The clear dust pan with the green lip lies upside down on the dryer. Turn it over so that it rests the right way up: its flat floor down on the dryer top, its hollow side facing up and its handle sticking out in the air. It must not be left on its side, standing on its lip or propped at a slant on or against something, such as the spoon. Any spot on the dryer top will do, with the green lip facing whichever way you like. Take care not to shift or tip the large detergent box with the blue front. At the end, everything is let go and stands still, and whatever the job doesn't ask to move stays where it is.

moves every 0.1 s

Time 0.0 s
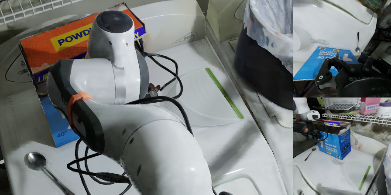C554 R466763424481598503423487438088e511670309

R510501501498508501471
R521502502496516502471
R531504505494523503474
R536505505493526503484
R536507505492528504493
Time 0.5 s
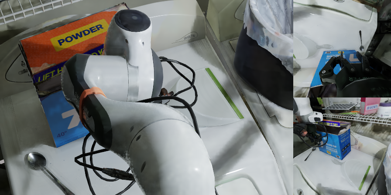C554 R475764426480598504412484456059e510670309

R535508506492528504500
R534509507491528504500
R533509509491529504500
R532510512491529505500
R532511513492529505500
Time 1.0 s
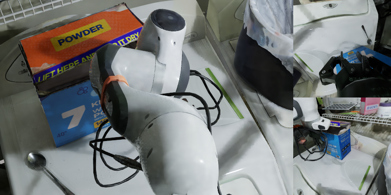C554 R489767429477597503403477490059e508669313

R532513515492529504500
R531514517492529504500
R529516520492529504500
R528517522493529504500
R527519523493529504500
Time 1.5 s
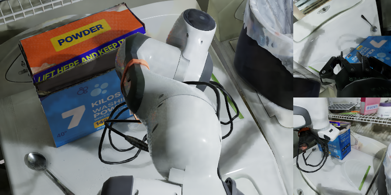C554 R501773435473596502407474525059e506667321

R525520523493529504500
R523520523493529503500
R521521524493529503500
R517522524493529503500
R515522524493529504500
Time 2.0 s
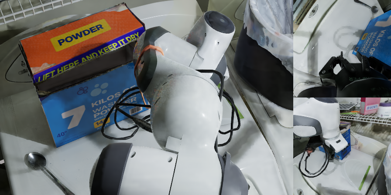C554 R509780442470595504422474557059e505667332

R511523522493528504500
R509521520494526503500
R506518517495522502500
R503515514496518502500
R501512511497514502500
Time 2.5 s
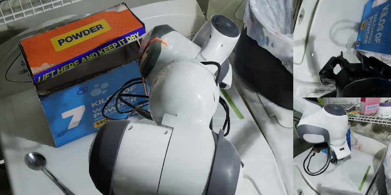C554 R511787448469595505441476577059e504668342

R500510510498512502500
R499509509498511501500
R498508508498510501500
R497508508498509501500
R496508508499509502500
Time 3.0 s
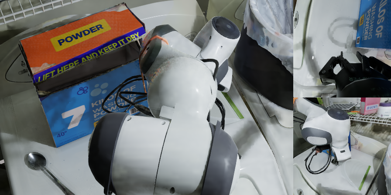C554 R512790450469595506449478583059e503669346

R496506507499507501500
R497504505499505501500
R497502504500504501500
R496501503500503501500
R496501502
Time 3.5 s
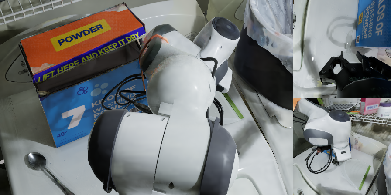C554 R512791451468595506452478585059e503669347

R496501502
R497501502
R498501501
hold
hold
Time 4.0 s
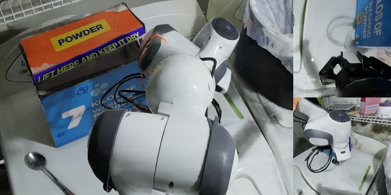C554 R511791452468594507454478586059e503669348

hold
hold
R494513501500500500483
R489526503500500500483
R486534503500500500486
R487537501500499499495
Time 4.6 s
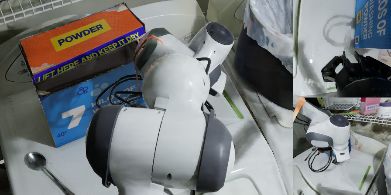C554 R508797453468594507456478587042e502670351

R491532500
R494526499
R499518494500496500500
R502512490499495499500
R506507482497493497500
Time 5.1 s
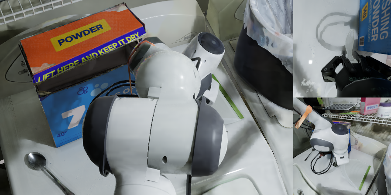C554 R506805452469595505455480587041e500672357

R510504476494491494500
R512502468493489489500
R512502460493488485500
R512503454493488483500
R512504450495489483500
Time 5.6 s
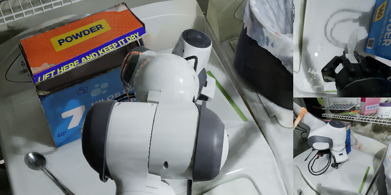C554 R509805446484599497443493582041e500671353

R505503454498492487519
R498502457500494490519
R489499461501496493516
R484494468502497495506
R483491475502498496500
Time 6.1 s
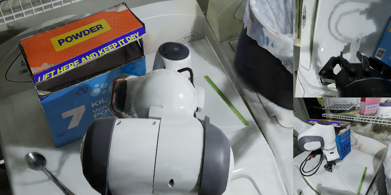C554 R508807436495600496438500579060e501669345

R484490478502499497500
R488491481502499497500
R491492484502499497500
R493493485502499498500
R494493486502498498500
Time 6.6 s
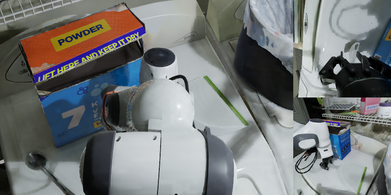C554 R502805432498600498439500579059e501668339

R494493487502498498500
R494493487502498498500
R495494488502499498500
R498495490
R500495491
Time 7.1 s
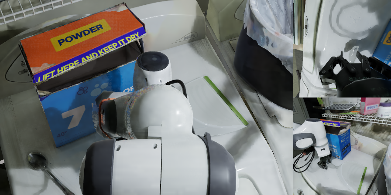C554 R499804430499600500438499579059e502667336

R502496493
R502496493
R502496494
R502496494
R501497496
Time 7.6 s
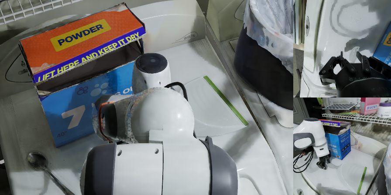C554 R499803429500600500438500578059e502667334

R501498497
R501499498
hold
hold
R502501501
R502501501
R502501501
R502501501
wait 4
R496501508499504499500
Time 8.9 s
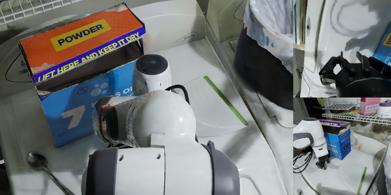C554 R500803428500600501438499578059e502667333

R492502515499507500500
R491501515499507500500
R488504516499507500500
R486506515499509500500
R486505511499507501500
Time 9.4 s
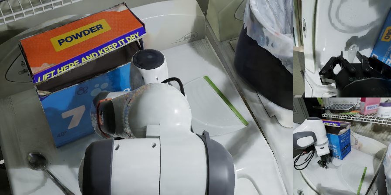C554 R499804432501600501445500583059e501667337

R487507509499505501500
R489509507500503502500
R490510505500502502482
R490510505500502502482
R490510506501501502484
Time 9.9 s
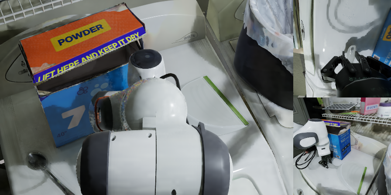C554 R498806433502600499447502585044e500668341

R490510506501501502494
R491510506
R491510505
R491507505
R491505505
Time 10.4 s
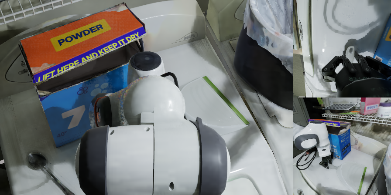C554 R498808433502600498448502585040e500668343

R500500500500500500500
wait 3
R498500499501498501500
R495499499502497502500
R495499499502497502500
R495499499502497502500
R495499499502497502493
R495499499502497502493
R495499498501498502487
R496499497501499502491
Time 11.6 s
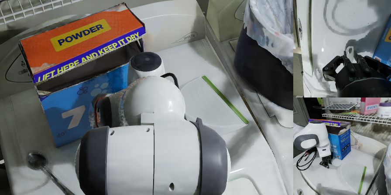C554 R498808433501600499445501584034e500668342

R499482489498494505465
R504465481495490508465
R509450473492484510466
R513439469491481511490
R517437471490479511490
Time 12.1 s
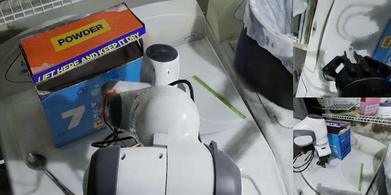C554 R499800427493600493434501575034e503667333

R520439473489478511490
R525444477488478510490
R529448481488478509490
R534452485487478507490
R538454488486477505490
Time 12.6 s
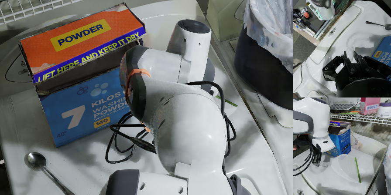C554 R507779415482595475413497550034e508667322

R543457492485477503490
R548459495484477501490
R551463499483477499490
R553465501482477498490
R554467504482476497490
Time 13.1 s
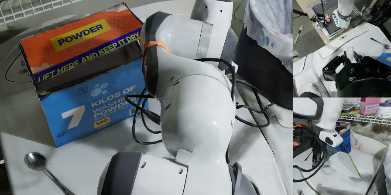C554 R520766411485589456402494521034e508667329

R553468506481476496490
R541477507486484495490
R528484508490491494490
R519489507493496493490
R515491504494499493490
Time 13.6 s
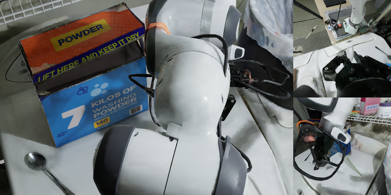C554 R528761411493584446400495504034e506668339

R513491503495500494490
R513491502496500494490
R510492503497500495490
R507495503498501496490
R503498502
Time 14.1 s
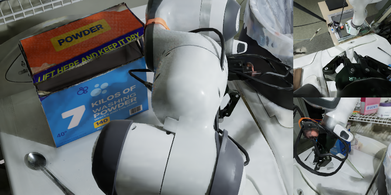C554 R532759412497582443400499503034e505668341

hold
hold
R498501499
R498500499
R498500499
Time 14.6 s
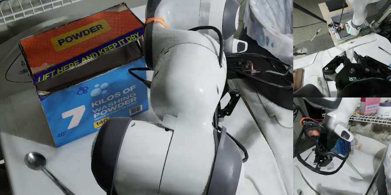C554 R532759412498582442400500504034e505668343

R498500499
R498500499
R499500499
R499500498
R499500498
R499500498
hold
R499500498
R499501498
R499501498
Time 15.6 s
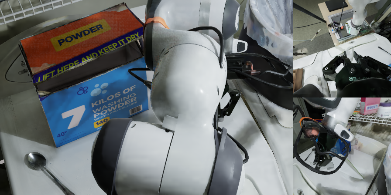C554 R532758412498582442400500504034e505668342

hold
hold
hold
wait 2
R511493502496492500490
R523486502492485500490
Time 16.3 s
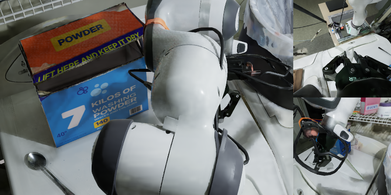C554 R532758412498582442400500504034e505668342

R532480503489478499490
R536476507486475499490
R536476511485474498490
R534477512484474498490
R531478513484474497490
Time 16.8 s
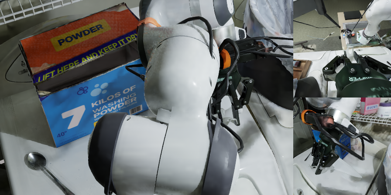C554 R545751411520573435404503473034e503669346

R529478513484474497490
R526478513484474496490
R524477512485474496490
R521477511485474495490
R518478509486473495490
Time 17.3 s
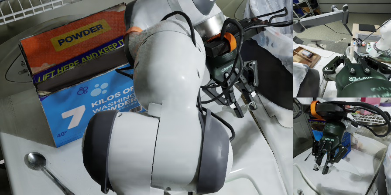C554 R554743415547560435417504444034e501669348

R515480506486473494490
R512481504487473494490
R510482502489473494490
R508483502490473494490
R506485502491472493490
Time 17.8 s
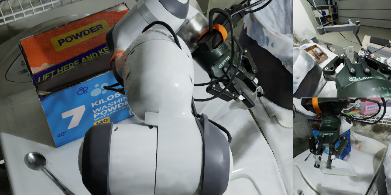C554 R558735418572545446439503421034e501668343

R505486503491471493490
R502487503492471492490
R501487503492472492490
R498489504492472491490
R496490505492473490490
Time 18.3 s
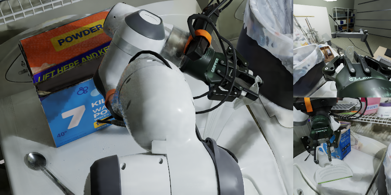C554 R558730420589531467464504407034e504667331

R493492507493473489490
R491494508493474487490
R487497510494474486490
R485500512494475485490
R481505514496477484490
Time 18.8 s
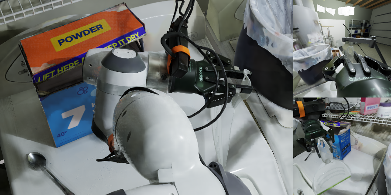C554 R553727424599511499499503400034e507667320

R478508515497478483490
R474514517499479481490
R471519519500480480490
R469525520502482480490
R468529520502484480490
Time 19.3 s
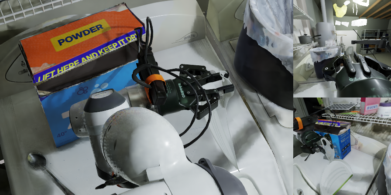C554 R543733430596489526527503404034e504667323

R467531518503488479490
R467531516504490479490
R465530510503493481490
R463529505503496483490
R461526498501499489490
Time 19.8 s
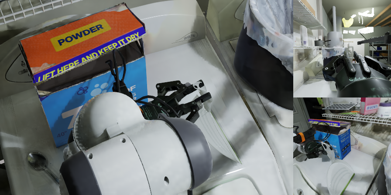C554 R532743432588471538540503409034e494668340

R459525492499502496490
R470521494498503501490
R471523492496504506490
R472525490495504509490
R475525490495504509490
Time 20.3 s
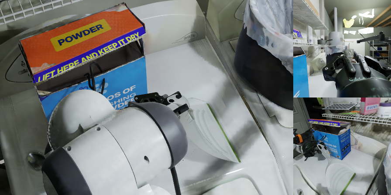C554 R518750428587471539542502409034e486669346

R471529490493503512490
R469533489492503514490
R474531491492504513490
R473533490491504514490
R472535489491504515490
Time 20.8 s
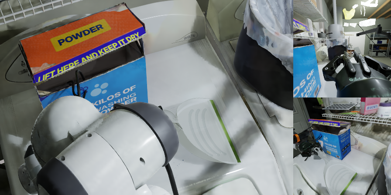C554 R507759424590486541541503409034e484669344

R475532490491503513490
R474535490492503512490
R476535490492503510490
R477535491493503509490
R483528494494503506490
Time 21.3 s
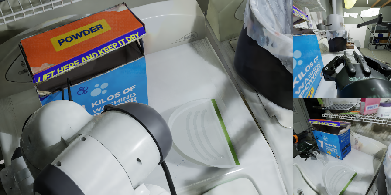C554 R499769420591501541541503409034e482670344

R485528495495503504490
R487528496496503502490
R487528497496503502490
R488527497497503502490
R489526498497504502490
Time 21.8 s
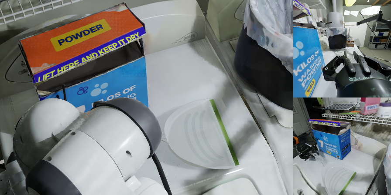C554 R496773419591502542542502409034e479671346

R490524498497504502490
R490523498497503502490
R491522497497503502490
R491522497497503502490
R492519498497503502490
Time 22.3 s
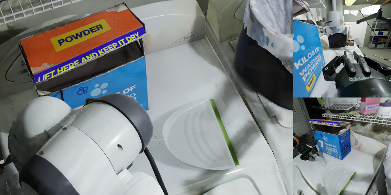C554 R494777418591503541541502409034e476673350

R493517498497503502490
R494514499497503501490
R495513499497503501490
R495512499497503501490
R496512498497503502490
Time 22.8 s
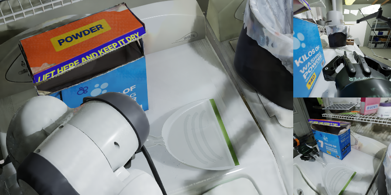C554 R493779418591504541541502409034e474673351

R497510498497503501490
R498507498498502501490
R500504499
R501502499
hold
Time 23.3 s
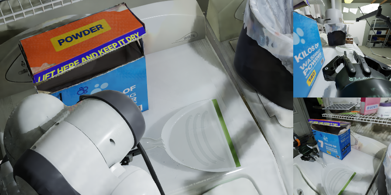C554 R492782418592505539539501408034e473674353

hold
R502499500
R502499500
R502499500
R502499500
R502499500
R502499500
R502499500
R502499500
R502499500
R502498500
R501498500
R501498501
R501498501
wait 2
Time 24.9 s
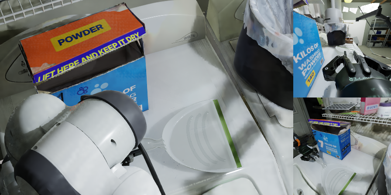C554 R493782418592506538539501408034e473674352

hold
hold
hold
R499499501494498500490
R499499501489496500490
R499498501486495501490
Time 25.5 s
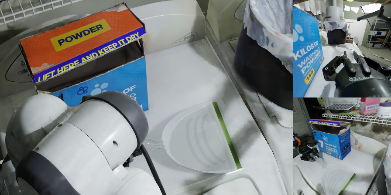C554 R492782418592508539540494408034e475673351

R500497501485494501490
R500496501487494502490
R501496501488494501490
R501496502493495501490
R501496502496496500490
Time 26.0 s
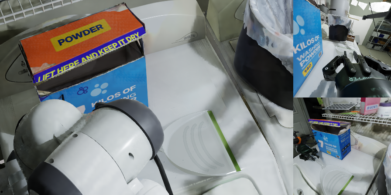C554 R493782417589517541544481412034e480670345

R500497503499497499490
R499497503
R499498504
R498498504
R499498503
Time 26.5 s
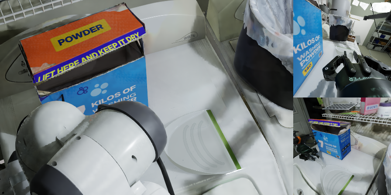C554 R493781418589517543546481413034e481670344

R499499502
hold
hold
hold
hold
R500500500500500500523
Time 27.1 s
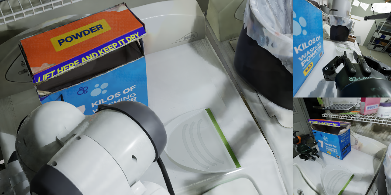C554 R493781418588517544546481414034e481670344

R500500500500500500523
R500500500500500500523
R500500499500501500517
R500500499500501500508
hold
